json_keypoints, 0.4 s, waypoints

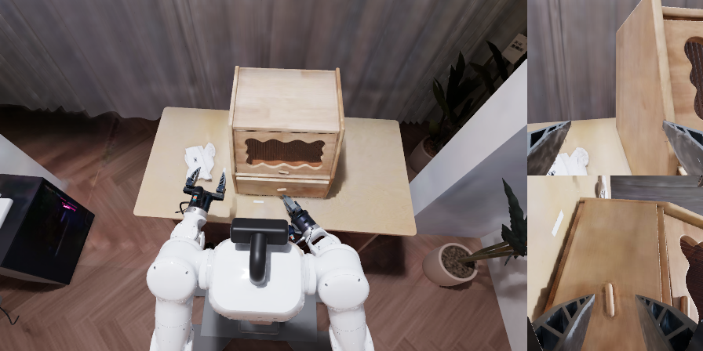R 354 -87 96, 79 61 -10, 4 11 99, 38. L 387 198 228, 98 -18 -3, -18 -98 0, 85. Camera -141 -21 1224, 47 2 -88, 5 -100 0
{"right": {"points": [259.2, -159.8, 108.4, 352.5, -90.2, 67.2, 355.0, -83.7, 124.9]}, "left": {"points": [269.5, 220.2, 231.6, 377.9, 146.7, 227.5, 397.0, 250.1, 227.7]}}

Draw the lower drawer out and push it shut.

{"right": {"points": [263.0, -150.2, 105.4, 355.0, -80.0, 63.6, 355.2, -69.6, 116.8]}, "left": {"points": [269.5, 220.2, 231.8, 377.8, 146.2, 227.7, 397.1, 250.6, 227.9]}}
